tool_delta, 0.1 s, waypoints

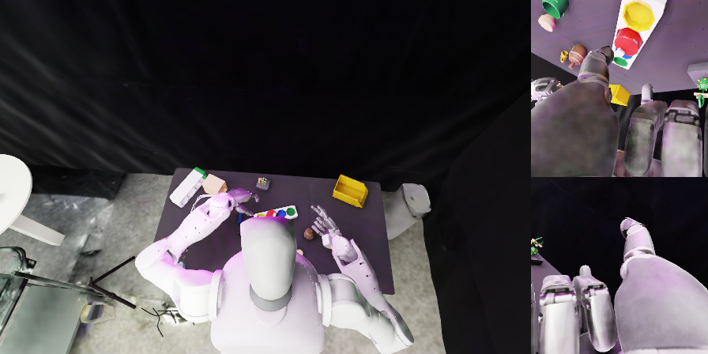R 212 1140 486, -65 -40 64, 19 -91 -37, 71, tips -53 -56 200, -52 -141 201, -25 -78 97, -4 -80 91, 14 -85 82. L -76 1223 530, 38 92 -11, 28 0 96, 61, tips -49 68 196, -50 141 196, -22 83 95, -3 85 90, 15 90 78. Camera 1357, -1 87 50, 100 1 0

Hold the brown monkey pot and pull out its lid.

R495488426510455553503t500499500i500501500 L500499500500500500503t500501500i500499500
